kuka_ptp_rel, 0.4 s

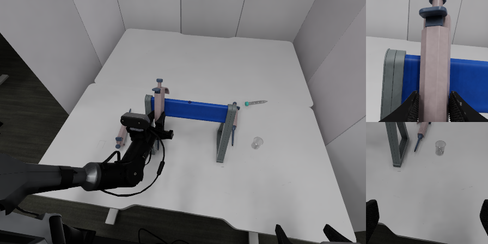R joints -4 0 -28 7 67 -10, 99 -280 249, 82 12 -56, 16 -99 1, 101. L joints -50 90 -37 -55 -56 25, 366 110 241, 98 -12 -16, -10 -99 12, 28. Camera 24 -25 710, 57 9 -82, 15 -99 0

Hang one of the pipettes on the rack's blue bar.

L: PTP_REL {A1 -2.01, A2 2.53, A3 3.16, A4 0.74, A5 -4.24, A6 -4.46}
L: GRIP(0.0)
